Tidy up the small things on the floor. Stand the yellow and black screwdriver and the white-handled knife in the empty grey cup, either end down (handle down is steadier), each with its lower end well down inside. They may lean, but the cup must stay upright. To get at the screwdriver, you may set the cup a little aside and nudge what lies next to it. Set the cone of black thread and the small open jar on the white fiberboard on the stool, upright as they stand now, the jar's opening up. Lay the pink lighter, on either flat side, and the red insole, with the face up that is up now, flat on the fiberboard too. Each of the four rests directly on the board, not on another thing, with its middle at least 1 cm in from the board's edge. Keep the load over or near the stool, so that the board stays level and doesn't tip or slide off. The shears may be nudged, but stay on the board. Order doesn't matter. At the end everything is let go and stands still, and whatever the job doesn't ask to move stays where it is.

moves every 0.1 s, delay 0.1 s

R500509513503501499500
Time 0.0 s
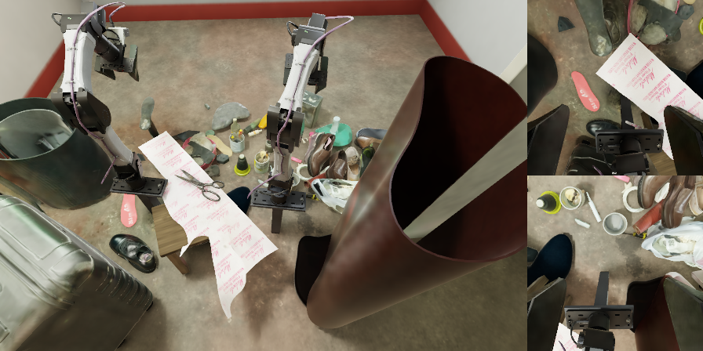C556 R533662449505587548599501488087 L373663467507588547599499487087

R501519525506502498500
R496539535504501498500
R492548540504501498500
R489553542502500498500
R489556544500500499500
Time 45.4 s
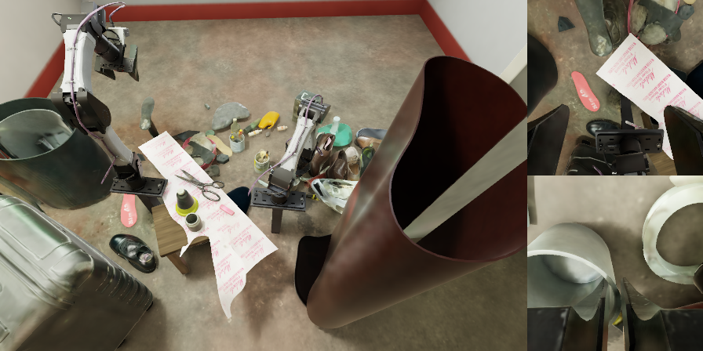C556 R541801446481594527589505545010 L373663467507588547599499487087

R501500500500500500491
R500490504499500500491
R499479508497501501491
R500477519497502500491
R503475530499502498492
R502484534499502497493
R501490531498503498494
R498493530498502499494
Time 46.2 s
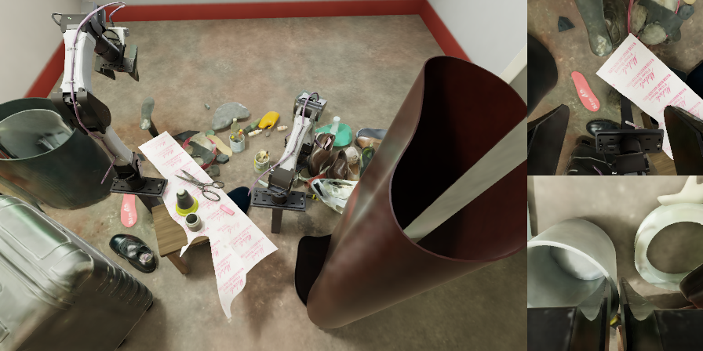C556 R541799453483595525589504545007 L373663467507588547599499487087

R494496524497502502494
R491501518497501503494
R491505518498501503494
R492508514498500503494
R492511512499500504494
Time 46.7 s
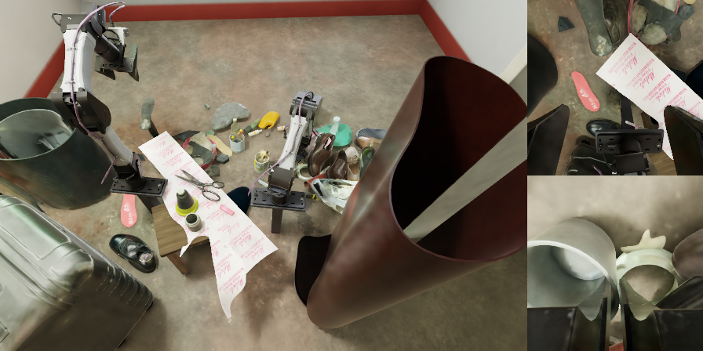C556 R541798467485595528589501546007 L373663467507588547599499487087

R492509506499500504494
R492508504500500503493
R491506502501500503493
R491506502501500503493
R491506502501500503493
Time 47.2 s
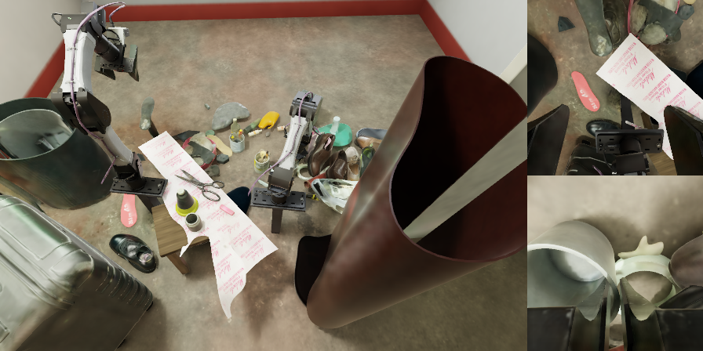C556 R541799469484595526589502545008 L373663467507588547599499487087

R491506502501500503493
R491506502501500503493
R491506502501500503493
R491506502501500503540
R491506502501500503540
R491505501501499503534
R495500503
R500496505
R501497503
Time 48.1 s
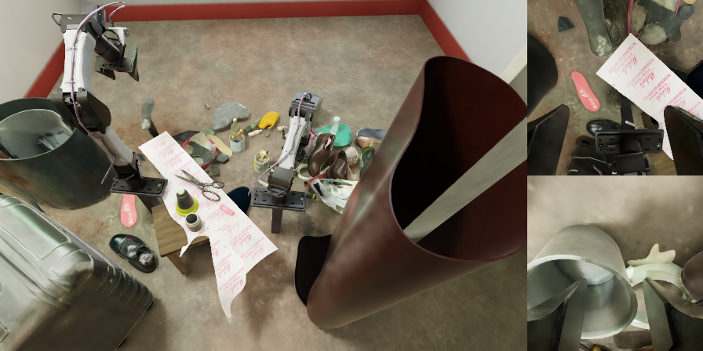C556 R539802469482595526589504546050 L373663467507588547599499487087

R502497502
R502497502
R503479495499498499500
R504461488498496498500
R507452476496485491500
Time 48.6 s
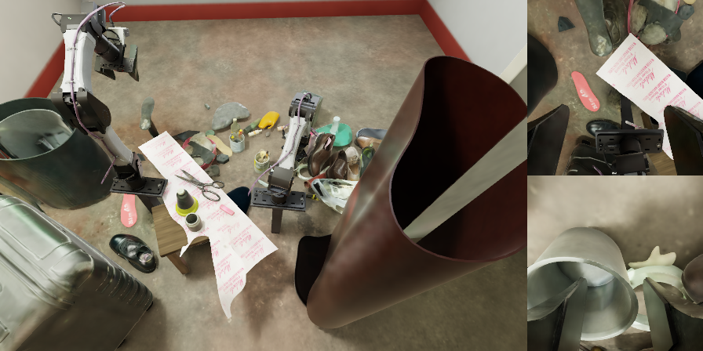C556 R538801469481594527589505546050 L373663467507588547599499487087

R511449467495474484500
R513466462495467478500
R511483457494463475500
R507499449491462476500
R505504450491462476500
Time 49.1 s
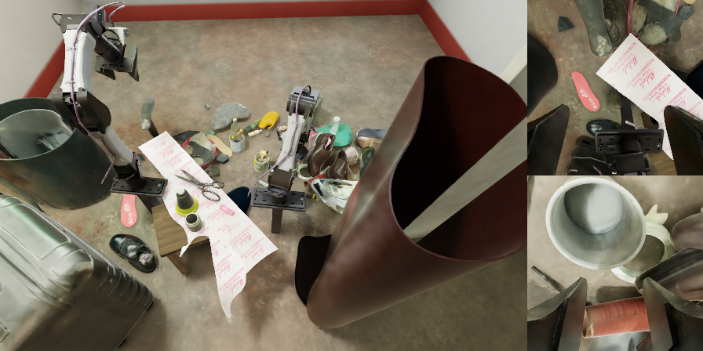C556 R540788457489597520571494570050 L373663467507588547599499487087

R506507449490463477500
R508510448489463477500
R509514449488467480500
R509519446487470482500
R508526455488481489500
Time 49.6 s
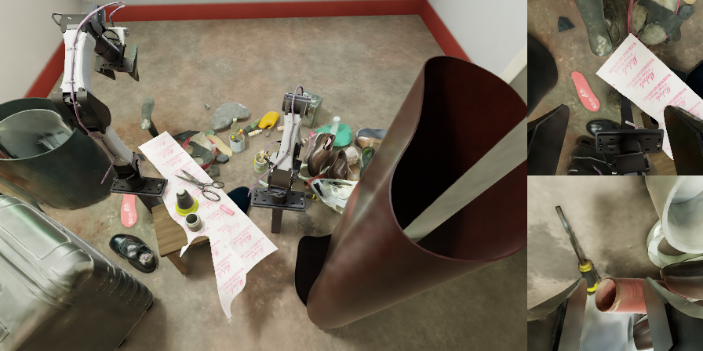C556 R538793438503600506535493593050 L373663467507588547599499487087

R506528467490491494500
R505518480493496496500
R506508489496497496500
R507499496498497495500
R507498494497497495500
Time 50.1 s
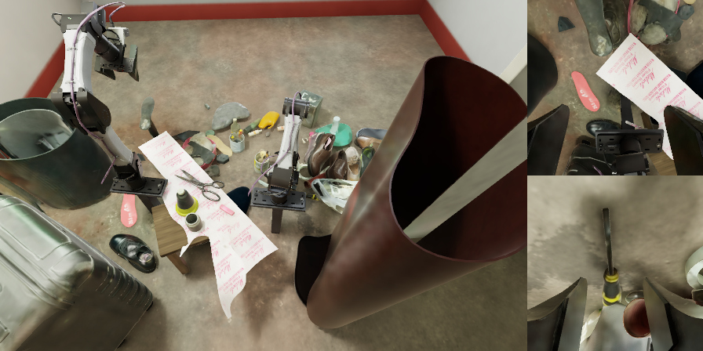C556 R538801429505600499525500597050 L373663467507588547599499487087

R506498491496498496500
R506498490496498496500
R504499490496498497500
R502499491497498498500
R501500493497499499500
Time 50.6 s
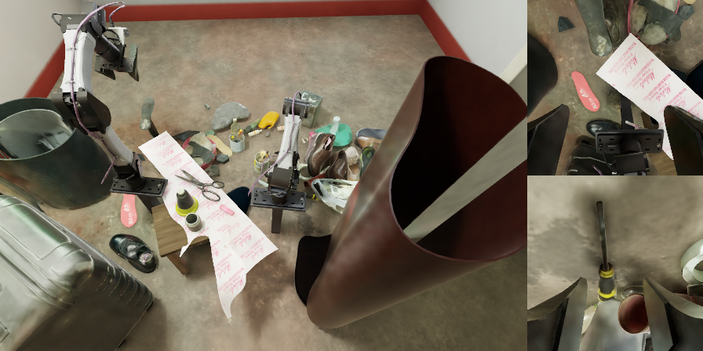C556 R539801429509600499524499597050 L373663467507588547599499487087

R500500495
R499501495
R498501495
R498501495
R498501496
R499500496
R499500497
R499500497
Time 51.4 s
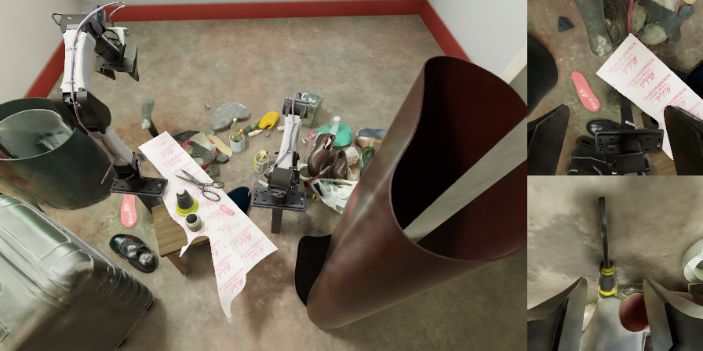C556 R540801428510599498523500597050 L373663467507588547599499487087

R499500498
hold
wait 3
R500503502501500500500
R501505503502500500500
R502508504503500500500
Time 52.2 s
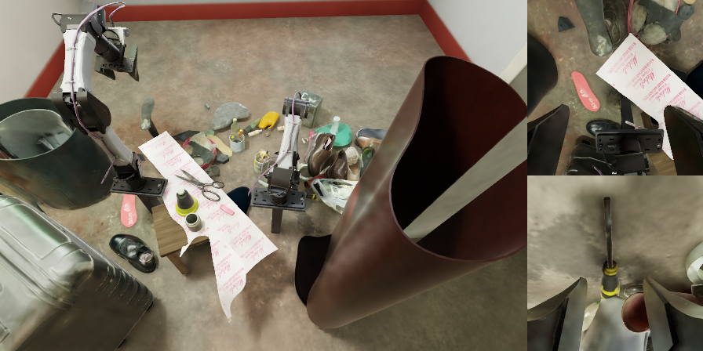C556 R540801428510599497523501597050 L373663467507588547599499487087

R502507506504500499500
R504507510506500499500
R506508514507500498500
R506508516507500498500
R506508516507500499500
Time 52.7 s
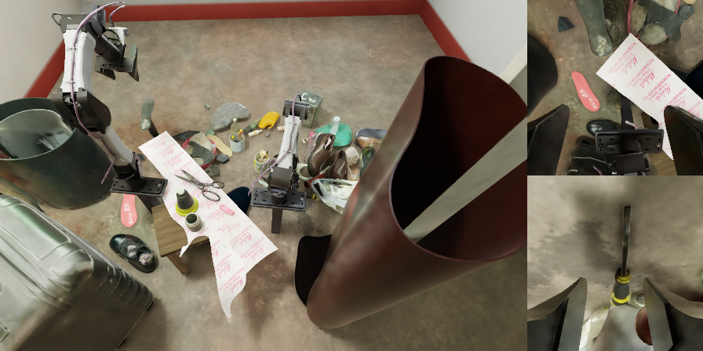C556 R539804424509599494523504597050 L373663467507588547599499487087

R507508515507500499500
R507507513506500499500
R506508512506500499500
R506508512506500498500
R506508513506500498500
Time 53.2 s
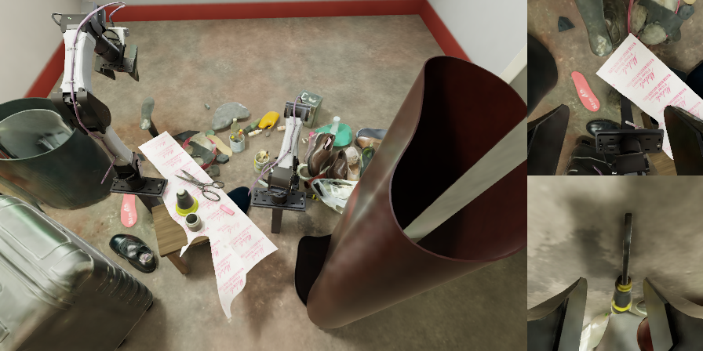C556 R540807424509599494523504597050 L373663467507588547599499487087

R506508513506500499500
R506508514506500499500
R506508513506500499500
R505508513506500499500
R505508513506500498500
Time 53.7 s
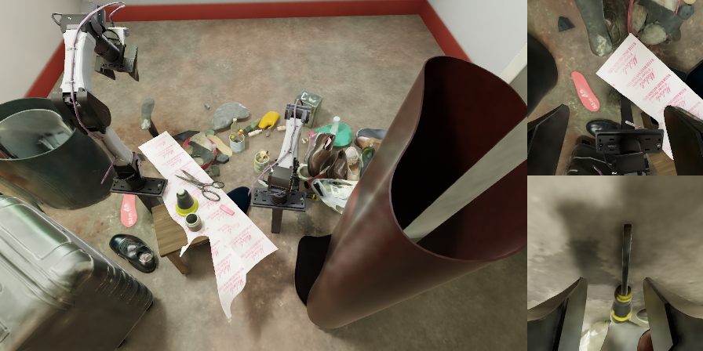C556 R540811424509599494524503597050 L373663467507588547599499487087

R505508513506500498500
R506508513506500499500
R506508514506500499500
R506508514506500499500
R505508514506500498500
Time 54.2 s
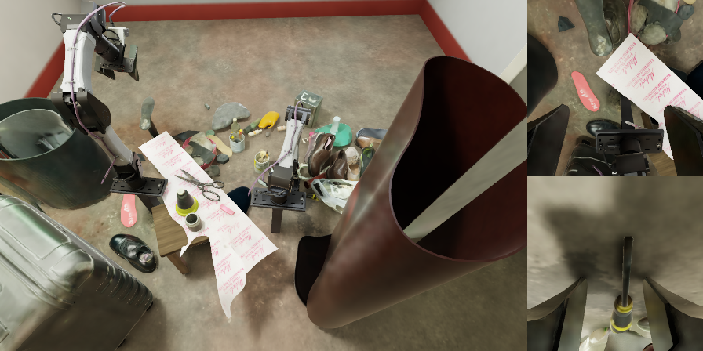C556 R540813424509599494524503597050 L373663467507588547599499487087

R504509512505500499500
R500500500500500500500
R500500500
hold
R501501503
R501501503501500500460
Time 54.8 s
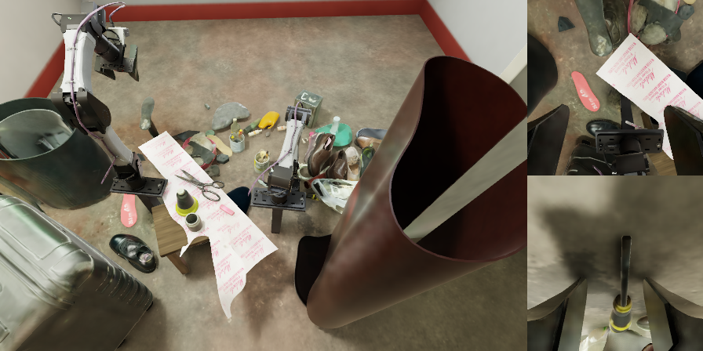C556 R541814424510599495524503597050 L373663467507588547599499487087

R501501503501500500460
R500501502501500500465
R500500501500500500490
R500500501500500500495
hold
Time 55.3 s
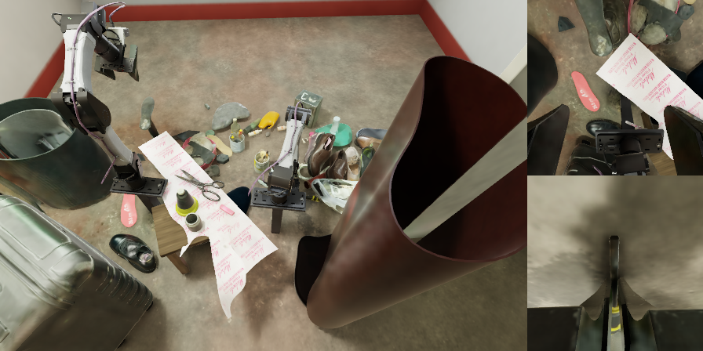C556 R541814424510599495523502597005 L373663467507588547599499487087

hold
R484493495498506501496
R468486490496511502496
R445479491494511504496
R430472494493509507496
R436452502497513512496
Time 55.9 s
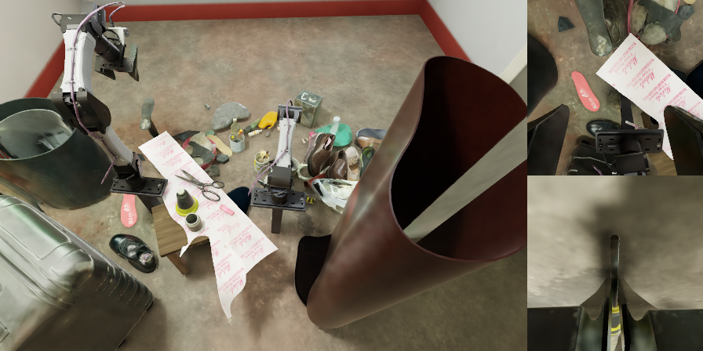C556 R531812423508599490526508596005 L373663467507588547599499487087

R448436504499519517496
R471434510504529520496
R485442517507534522496
R498458523510537522496
R505466526511536522496
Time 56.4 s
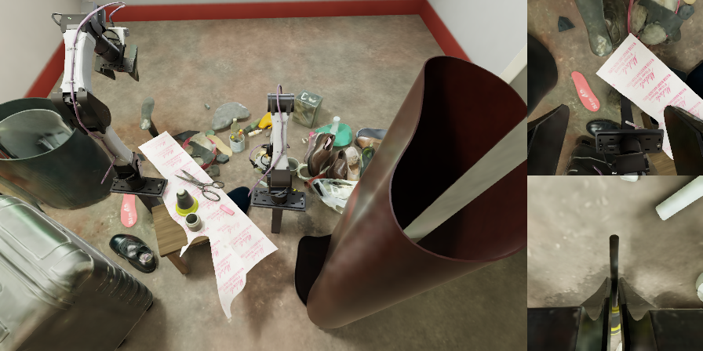C556 R517791431486599499547507588005 L373663467507588547599499487087

R509467531514534522496
R512465538518532522496
R514460542522531522496
R516457545524531522496
R517456548527530523496
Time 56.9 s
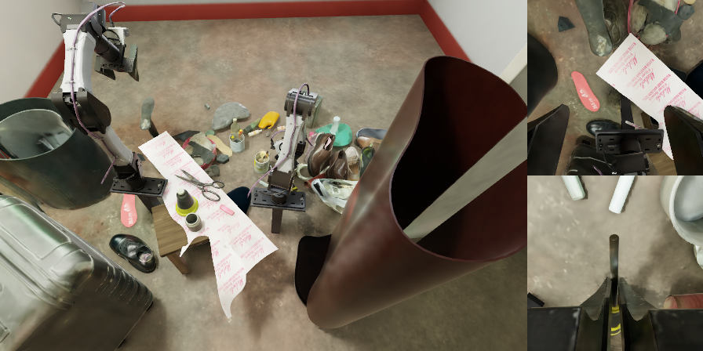C556 R524781439468592524580512558005 L373663467507588547599499487087

R518456550528529523496
R520455549529528524496
R521454549529526525496
R523453548528525524496
R525453547526523522496
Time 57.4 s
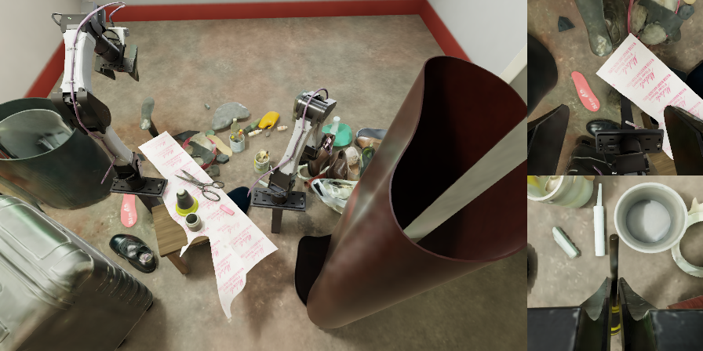C556 R533771450463573558593527525005 L373663467507588547599499487087

R519460545522515515496
R514467544517509509496
R509475536514503504496
R507480528512501501496
R504483520510499500496
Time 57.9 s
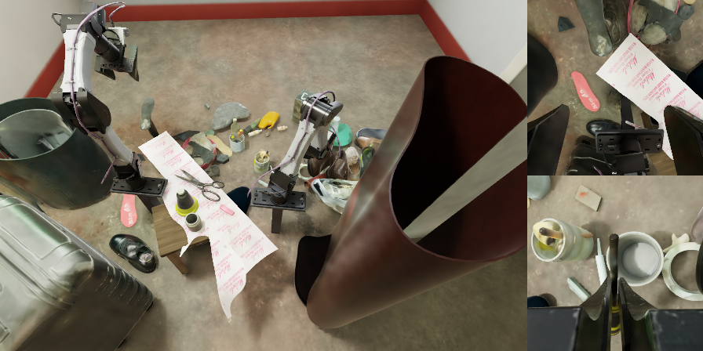C556 R539764460467559574591540509005 L373663467507588547599499487087

R502485517510498499496
R502485517510498499496
R502485517510497498496
R503487516509498498496
R503489513507498497496
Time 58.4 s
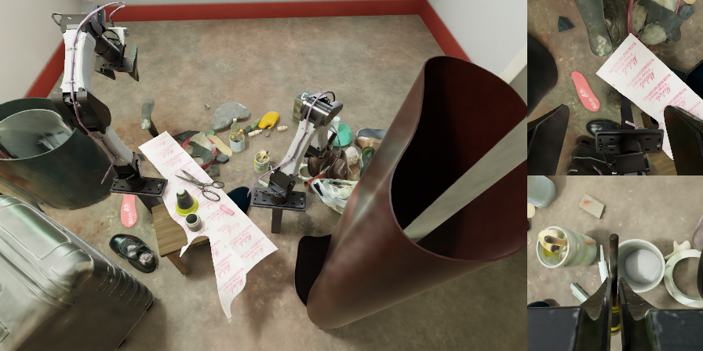C556 R539762462466556576591541510005 L373663467507588547599499487087

R504492509505499498496
R503496505503499498496
R502497503
R502499501
hold
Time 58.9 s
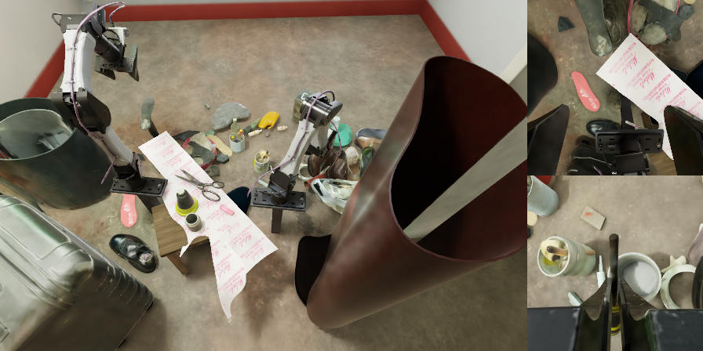C556 R540760465466552578591539514005 L373663467507588547599499487087

hold
R501495518507498496496
R501491537514496494496
R500493546517494492496
R497498545517494493496
R497511528512496495496
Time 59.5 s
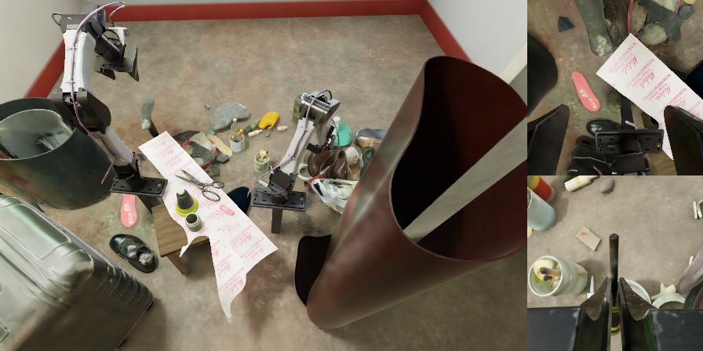C556 R540759475464545582592531523005 L373663467507588547599499487087

R498522515509497497496
R501529502505499499496
R504532496
R506530494502501498496
R508530494502502498496
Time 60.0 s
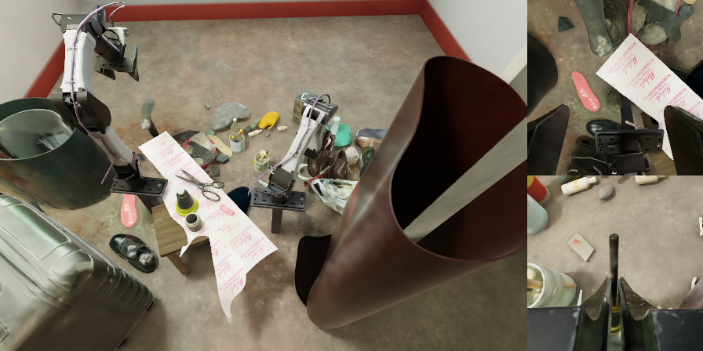C556 R537769479461540583591528529005 L373663467507588547599499487087

R509530493502502497496
R509531491502501496496
R507528491502501496496
R506524492501501497496
R503515492499501499496
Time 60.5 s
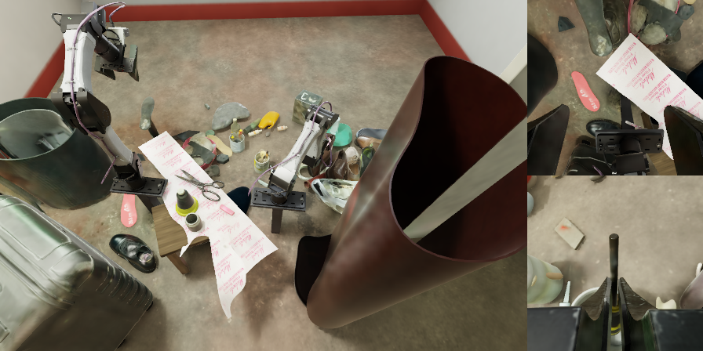C556 R538781476462540583592528528005 L373663467507588547599499487087

R501508491497502501496
R501504493498502500496
R501504493498502500496
R501504493498502500496
R501504493498502500496
R501504493498502500496
R501504493498502500496
R501504494
R502503496
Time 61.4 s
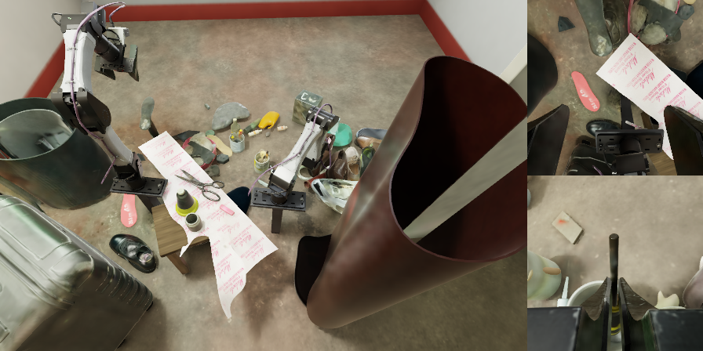C556 R538783474462541583592529527005 L373663467507588547599499487087

R502503498
R501502499
R500502499
R500502499
R499502499
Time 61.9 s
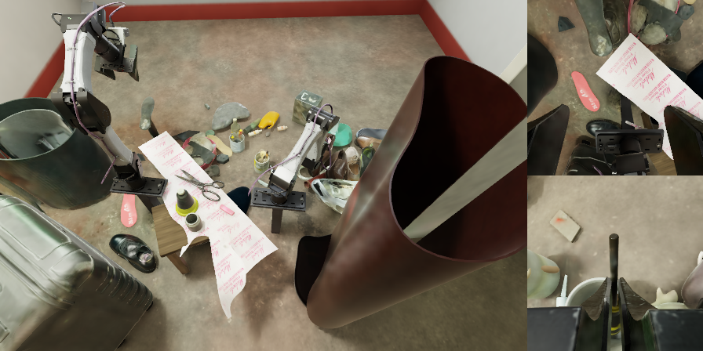C556 R539784474464542583592528526005 L373663467507588547599499487087

hold
hold
hold
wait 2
R500500500500500500522
R500500500500500500522
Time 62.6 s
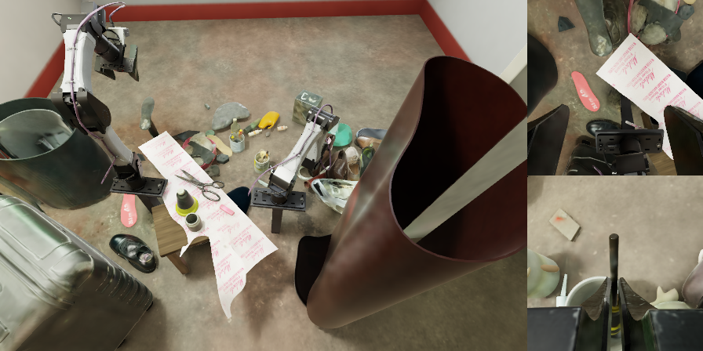C556 R539784474464542583592529526007 L373663467507588547599499487087

R500500500500500500518
hold
hold
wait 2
R501487485499498501500
R503473471500497501500
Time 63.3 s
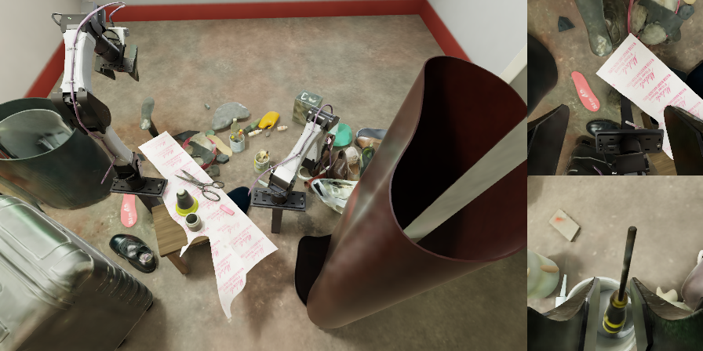C556 R539784473464542583592528526026 L373663467507588547599499487087

R498465456500499497500
R493459453501502493500
R483484452490500486508
R481510451479500480508
R486530462478499474511
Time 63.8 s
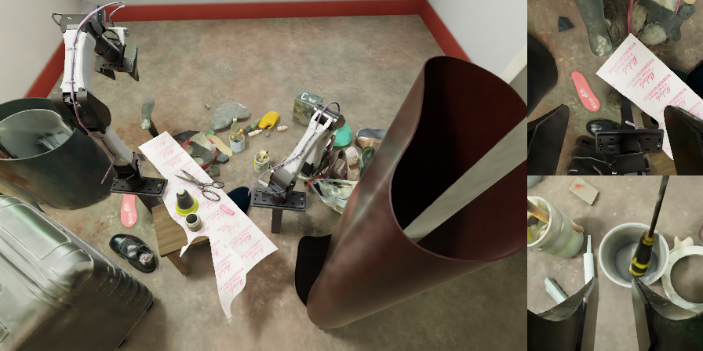C556 R534777452469551580594527520031 L373663467507588547599499487087

R486540467480497472507
R481545473484497476500
R477548477487498481500
R481539496493497489500
R487531515499498495500
